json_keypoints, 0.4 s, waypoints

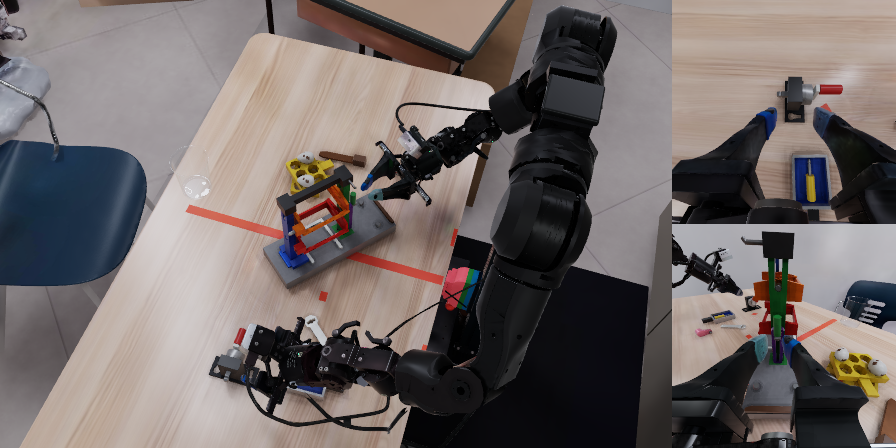R 262 -80 114, 64 77 -2, 77 -64 3, 18. L 352 295 80, 77 2 -63, 2 -100 0, 41. Camera 99 646 1151, 16 -52 -84, -95 -30 0
{"right": {"points": [185.4, -172.3, 115.6, 247.5, -67.9, 113.3, 277.0, -92.5, 114.3]}, "left": {"points": [259.1, 293.6, 156.0, 352.6, 264.8, 79.9, 351.5, 326.1, 80.1]}}

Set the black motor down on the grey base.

{"right": {"points": [184.1, -173.0, 116.1, 246.6, -68.8, 113.9, 276.1, -93.6, 114.7]}, "left": {"points": [278.6, 291.1, 136.7, 371.8, 262.4, 60.3, 370.6, 324.3, 60.7]}}
